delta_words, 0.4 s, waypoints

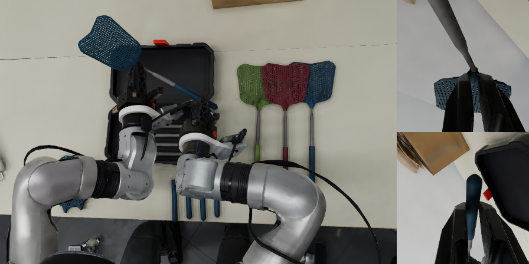R -119 707 227, 2 41 91, -50 79 -35, 12. L -236 658 285, -11 21 97, -74 63 -22, 8. Camera 864, -17 96 23, 98 17 0

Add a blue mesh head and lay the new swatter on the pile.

R left 1 tipaway 0 close 12 L down 4 tipaway 0 close 8
